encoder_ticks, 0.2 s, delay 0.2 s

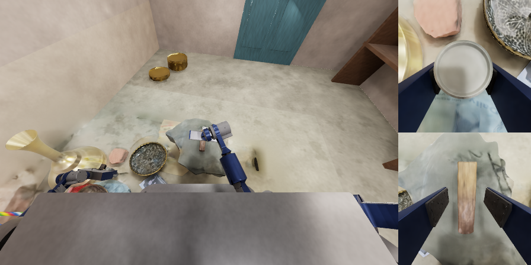R joints -80 122 73 -80 -37 69 27, 565 -33 313, 53 1 -85, -8 -99 -6, 57. L joints -72 -63 90 -84 -35 42 15, 424 585 103, 42 -6 -90, -13 -99 0, 44. Torso joints 55. Base. Camera 120 -1 973, 59 -1 -81, 0 -100 1
1142,3432,2881,1140,1625,2836,2350,57,1228,1333,3070,1096,1646,2524,2217,44,55,0,0,2048

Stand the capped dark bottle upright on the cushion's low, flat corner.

1136,3416,2877,1059,1691,2890,2242,58,1241,1337,3058,1036,1666,2568,2184,0,55,0,0,2048
